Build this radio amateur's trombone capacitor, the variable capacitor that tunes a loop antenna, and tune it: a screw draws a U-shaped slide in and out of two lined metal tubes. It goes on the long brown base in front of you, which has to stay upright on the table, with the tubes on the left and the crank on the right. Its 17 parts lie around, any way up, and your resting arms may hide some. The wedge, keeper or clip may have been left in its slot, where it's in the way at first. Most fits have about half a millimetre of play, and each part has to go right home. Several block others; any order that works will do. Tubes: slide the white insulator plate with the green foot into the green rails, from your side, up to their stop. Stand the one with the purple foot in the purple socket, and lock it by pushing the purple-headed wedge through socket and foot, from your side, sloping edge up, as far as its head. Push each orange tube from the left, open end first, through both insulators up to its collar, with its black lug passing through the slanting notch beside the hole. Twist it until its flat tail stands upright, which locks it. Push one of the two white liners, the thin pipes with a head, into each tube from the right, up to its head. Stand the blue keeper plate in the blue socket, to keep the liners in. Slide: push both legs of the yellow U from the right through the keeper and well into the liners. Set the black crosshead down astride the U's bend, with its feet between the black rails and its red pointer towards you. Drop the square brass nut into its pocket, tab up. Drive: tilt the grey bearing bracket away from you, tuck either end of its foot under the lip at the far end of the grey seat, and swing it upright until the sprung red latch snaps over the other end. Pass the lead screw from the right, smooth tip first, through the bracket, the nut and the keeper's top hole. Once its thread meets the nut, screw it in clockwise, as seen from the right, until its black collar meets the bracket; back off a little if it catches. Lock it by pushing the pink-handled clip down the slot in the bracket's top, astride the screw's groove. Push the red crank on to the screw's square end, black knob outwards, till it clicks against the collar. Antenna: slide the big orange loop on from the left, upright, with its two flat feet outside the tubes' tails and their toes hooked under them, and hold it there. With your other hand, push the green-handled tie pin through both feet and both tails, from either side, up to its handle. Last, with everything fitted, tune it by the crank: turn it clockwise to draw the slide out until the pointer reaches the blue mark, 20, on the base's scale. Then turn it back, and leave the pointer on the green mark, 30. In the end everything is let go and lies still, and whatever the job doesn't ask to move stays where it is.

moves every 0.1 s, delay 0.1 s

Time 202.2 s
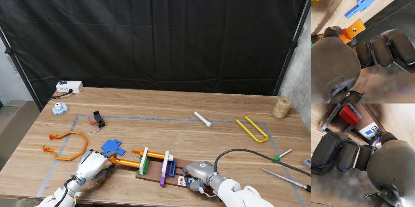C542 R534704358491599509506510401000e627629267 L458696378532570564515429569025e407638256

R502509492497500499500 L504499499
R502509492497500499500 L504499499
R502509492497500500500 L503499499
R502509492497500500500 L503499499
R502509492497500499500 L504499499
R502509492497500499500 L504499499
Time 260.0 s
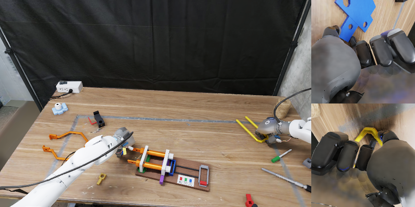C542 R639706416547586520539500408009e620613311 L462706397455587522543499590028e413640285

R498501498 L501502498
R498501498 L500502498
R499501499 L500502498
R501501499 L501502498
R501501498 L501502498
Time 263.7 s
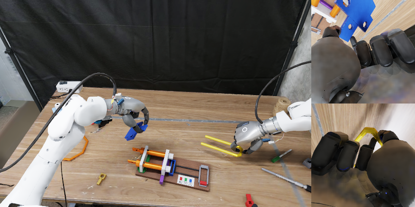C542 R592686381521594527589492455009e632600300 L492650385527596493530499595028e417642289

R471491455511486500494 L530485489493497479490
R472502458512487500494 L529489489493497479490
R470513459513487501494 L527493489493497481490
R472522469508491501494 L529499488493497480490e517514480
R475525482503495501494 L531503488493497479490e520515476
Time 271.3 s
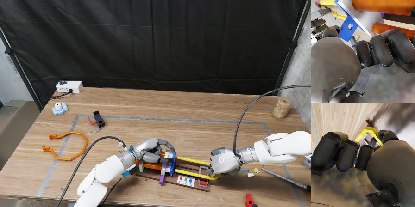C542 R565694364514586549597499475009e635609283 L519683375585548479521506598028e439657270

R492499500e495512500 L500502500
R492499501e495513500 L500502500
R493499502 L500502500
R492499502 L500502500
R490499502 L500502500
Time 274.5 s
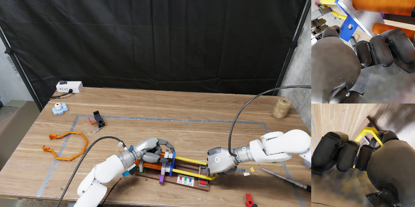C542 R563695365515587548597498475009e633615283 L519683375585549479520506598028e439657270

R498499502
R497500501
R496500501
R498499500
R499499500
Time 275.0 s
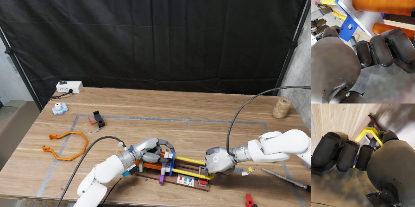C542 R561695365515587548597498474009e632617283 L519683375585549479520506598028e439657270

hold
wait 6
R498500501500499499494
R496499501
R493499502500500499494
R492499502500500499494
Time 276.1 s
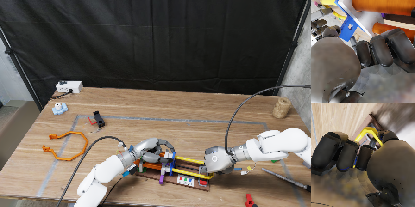C542 R560694365516586548597496475009e631618285 L519683375585549479520506598028e439657270

R492499502
R492499502
R493500501
R492500502
R492500502
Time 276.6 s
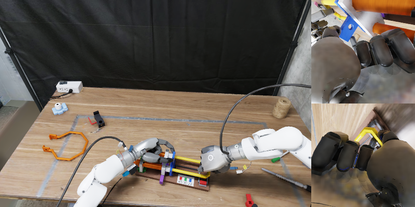C542 R557694366516586548597495475009e630619286 L519683375585549479520506598028e439657270

R491500502
R494500501
R494500501
R494500502
R492500502
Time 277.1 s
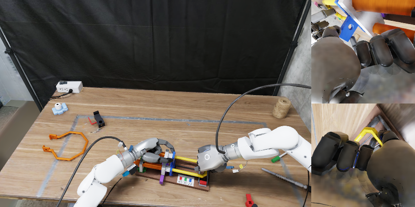C542 R554694367516586548597495475009e628621288 L519683375585549479521506598028e439657270

R492500502
R491500502e498499506
R494500501e500498505
R495500501
R495500502
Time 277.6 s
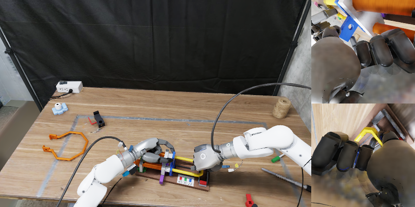C542 R551694368516586548597495475009e627622290 L519683375585549479521506598028e439657270

R492500502
R491500502
R491500502
R494500502
R494500502
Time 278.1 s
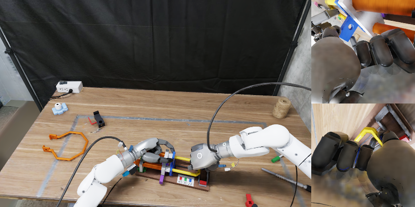C542 R548694368516586548597495476009e626623292 L519683375585549479521506598028e439657270

R493500502
R491500502
R491500502
R492500502
R494500502
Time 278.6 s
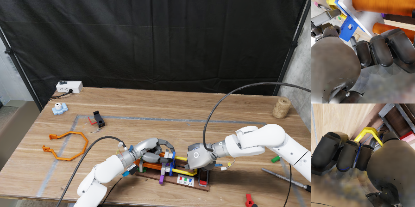C542 R544694369516586548597495475009e624624293 L519683375585549479521506598028e439657270

R494500502
R493500502
R492500502
R491500502
R491500502
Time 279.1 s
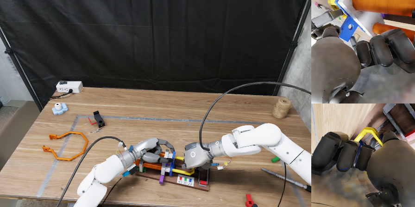C542 R542694370516586548597495475009e622626295 L519683375585549479521506598028e439657270

R494500502
R494500502
R493500502
R491500502
R491500502
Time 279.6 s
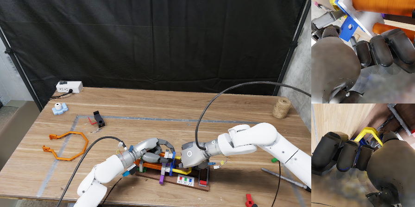C542 R538694371516586548597495475009e621627296 L519683375585549479521506598028e439657270

R491500502
R494500502
R497500501
hold
hold
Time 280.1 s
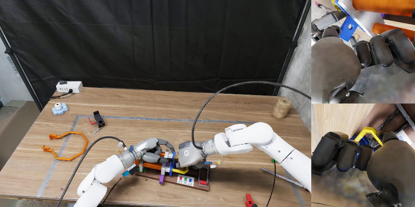C542 R536694371516586548597496475009e619628297 L519683375585549479521506598028e439657270

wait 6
R500500501500500500514 L500501500
R501500500500500500505 L501500500
R501500500500500500514 L500500499500500500508
R501500500500500499510
R501499499500500499508 L500500499500500500521
L500500498500500500521
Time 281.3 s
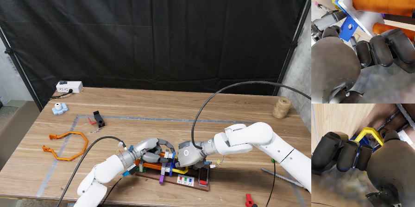C542 R536694371517586548597495475021e619628297 L519683375585549479521506598032e439657270

R499490494 L499499499500500500515
R498482490 L498497500501500499506
R497474488 L488490503
R498472489 L478485506
R499461499502499500500 L469485511503500503500
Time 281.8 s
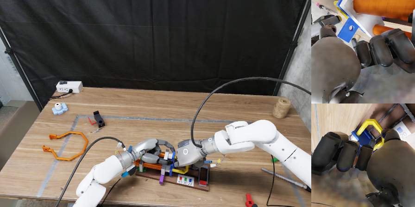C542 R534685366516587547597495475022e621625298 L516682375585548478521507597045e437656271

R499452511 L467486514505501507500
R500450524503499500500 L466491519509503512500
R500455530504499500500 L466496523513505516500
R498467538504499500513 L467500525514506518500
R496476543504499500513 L467500526515507519500
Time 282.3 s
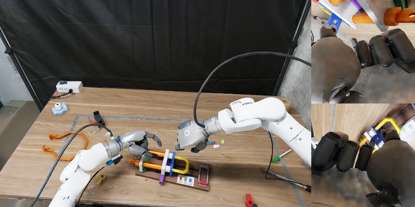C542 R534666375515585550597497476025e621619305 L502681381573565481526499596045e429652277

R496490547503499500520 L467499526515507519500
R495499547503499501515 L467499526514507519500
R496516541502499501509 L468499526514506518500
R495528534502499501500e484499513 L469499525515506518500
R496542524e489502507 L469499524514507518500
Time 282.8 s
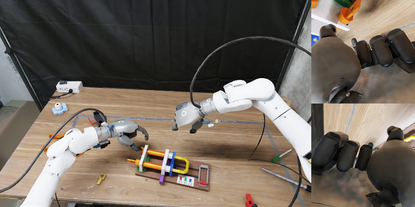C542 R532665397514582555597499477048e611617317 L486685393546589492540487591045e421645291

R498549519 L469499524514507519500
R499533508 L469498525514507519500
R499513499 L471498524514507518500
R499501498 L470498524514507518500
L471499523514507518500
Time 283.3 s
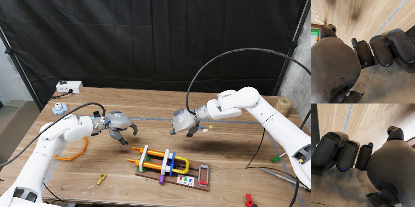C542 R532679404514582555597499477048e608618320 L470689405511598514557482580045e416636300

Re506494500 L471499523514507518505
Re506493500 L472500522513508518505
R502501500 L473499522513508518500
R502501500 L473499522514508518500
L473500522514507518500
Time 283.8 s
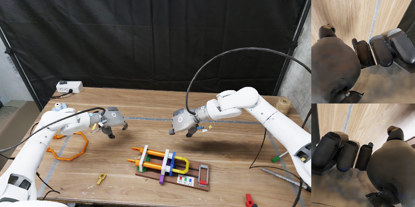C542 R531679403513582555597499478048e608616320 L454691416482591538572486568049e412630304

L473502520513507518500
L474502520513508518500
L473503520513508518500
L474503520513507518500
Re505495500 L474504520512507518500
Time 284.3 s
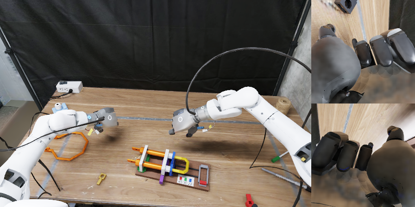C542 R531679403513582555597499478048e609616320 L439694428462569561583496556049e409627305

Re505495500 L485503511507504511500
L497500503502502503500
L502497501
L501497500
L500497501
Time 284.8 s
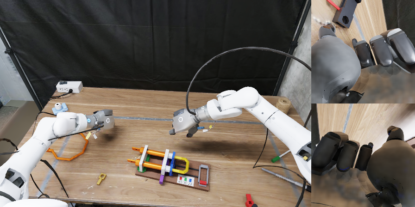C542 R532679403513582555597499478048e609615320 L435695430458562567585501553049e409626305

L501497501
L502497501
L502497500
L502497500
L501498500
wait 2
L496506507
L492511513
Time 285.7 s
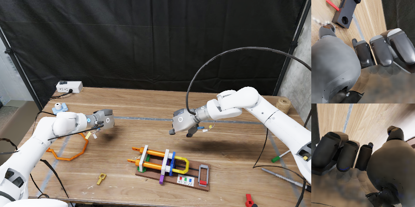C542 R532679403513582555597499478048e609615320 L435696431458561567585500552049e410626306

L493512514500501500500
L496508513
L496506511
L497505509
L498504508
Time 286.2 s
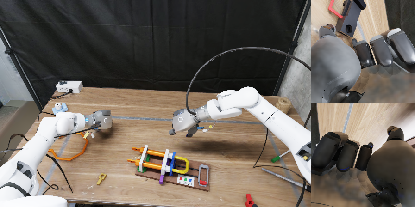C542 R532679403513582555597499478048e609615320 L431701436459561567586501552049e414626311

L499502506
L499502506
L499503506
L499503506
L500502505
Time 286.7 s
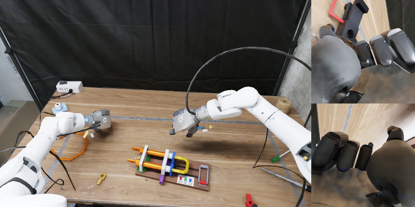C542 R532679403513582555597499478048e609615320 L430703438459561567585501552049e416625315

L501500504500500499485
L502499502500501499485
L502499502500501500475
L501499501500500500483
L502499501500500500488
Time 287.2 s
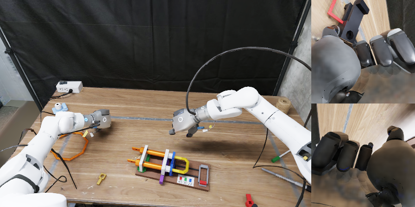C542 R532679403513582555597499478048e609615320 L429704439459562567586501551032e418625316

L502499501500500500488
L502499501500500499489
L502499501
L502499501
L502499500
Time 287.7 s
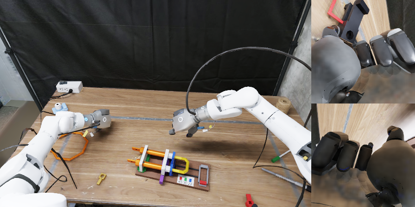C542 R532679403513582555597499478048e609615320 L429703440459562567586501552032e418625316

L502499500
hold
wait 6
L500486501
L501471500
L506464500499498497490
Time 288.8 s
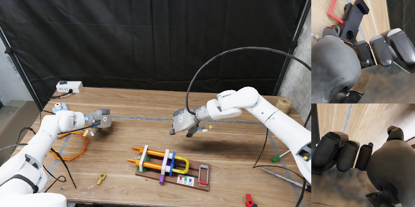C542 R532679403513582555597499478048e609615320 L430701439460563566586500552032e417624316

L512468498496497493490
L522475494492496488490
L527477494490494486490
L536478494489492482490
L543480492487491479490
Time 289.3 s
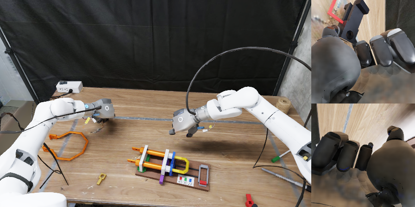C542 R532679403513582555597499478048e609615320 L442688435469580551579492561032e415621317

L538486493488492481490
L530490495490493484490
L529493494490493484490
L531494493489493483490
L533495492489493483490
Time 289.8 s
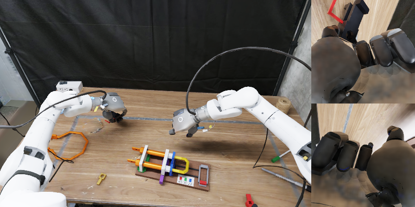C542 R532679403513582555597499478048e609615320 L459683430490595529566484573032e421623320

L534496491488493482490
L535497490488493481490
L535500489487492482490
L535500490487492482490
L535500489488493482490e511515493
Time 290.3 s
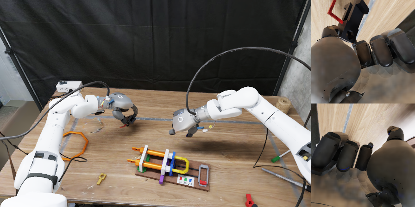C542 R532679403513582555597499478048e609615320 L475681424518598508551484585032e428628321

L533501489488493483490e509515491
L531504489488494485490
L534506488488494484490
L536503488488493482490
L539506487487492481490
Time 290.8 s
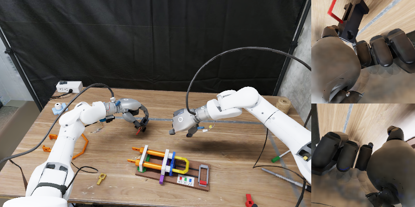C542 R532679403513582555597499478048e609615320 L491680420546588491535491593032e435636316

L542510485486491479490
L537514486487493482490
L531516487489494485490
L521521492493496490490
L515528494495498493490
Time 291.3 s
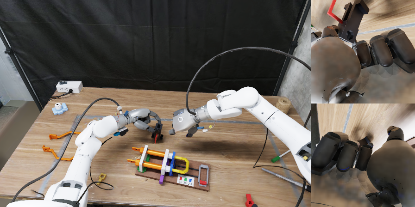C542 R532679403513582555597499478048e609615320 L507686414569570483523501597032e443644310

L507521497497499497490
L503506500
hold
hold
hold
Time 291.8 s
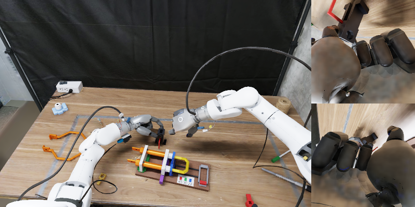C542 R532679403513582555597499478048e609615320 L508691413571568482522503598032e445644311

hold
L502501500
L502502500500501501490
L502503500
L501504501500502501490
L500504500
L499503500
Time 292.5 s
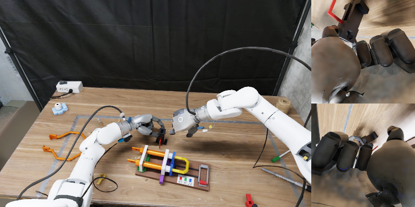C542 R532679403513582555597499478048e609615320 L509691414571568481524503597032e445643313

L498503499
L498504498
L498504498499500501516
L498504497499500501516
L498503497499500501518
